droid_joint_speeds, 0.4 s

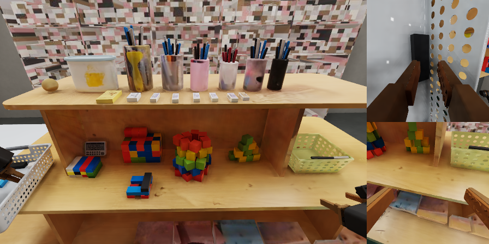R joints 138 -69 62 149 17 -108 -146, 437 -375 110, 85 24 -47, 27 -96 0, 72. L joints -63 17 56 -91 -133 64 -17, 547 558 62, 28 -50 -82, 17 -81 56, 17. Base. Camera 132 -3 482, 89 3 -46, 3 -100 -1

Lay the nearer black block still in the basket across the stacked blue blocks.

[0.00, 0.00, 0.00, 0.00, 0.00, 0.00, 0.00, 0.00, 0.06, 0.04, 0.00, -0.02, -0.02, -0.08, 0.02, 0.78, 0.000, 0.000, 0.000]
